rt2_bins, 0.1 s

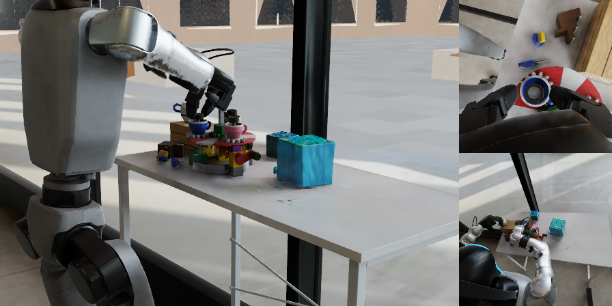R 333 69 126, -18 37 -91, 96 28 -8, 38, tips -27 54 126, -27 100 119, -53 38 50. L 326 166 209, -7 -60 -80, 85 -45 27, 16, tips 20 71 120, 21 91 122, 50 39 48. Camera -589 -1060 372, 65 72 -22, 74 -67 1

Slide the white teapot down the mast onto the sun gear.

0 129 126 132 128 128 128 135 128 128 128 128 128 128 128 128 128 132 131 129 126 127 134 99 129 124 129 129 131 129 128 128 128
